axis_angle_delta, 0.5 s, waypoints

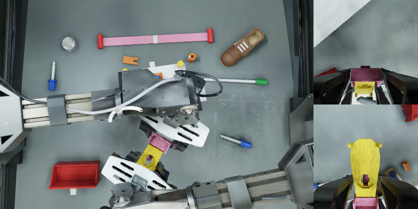R -69 20 123, 20 -10 -98, 51 86 2, 42. L -17 -11 140, -33 15 -93, -46 -89 2, 48. Camera 24 -4 714, 7 0 -100, 0 -100 -1

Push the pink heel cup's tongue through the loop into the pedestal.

right position: -0.4 0.0 -0.1; rotation: 0.47 0.21 0.86 0.5; gripper: 0.0
left position: 0.5 0.2 0.4; rotation: -0.28 -0.37 0.88 0.8; gripper: 0.4
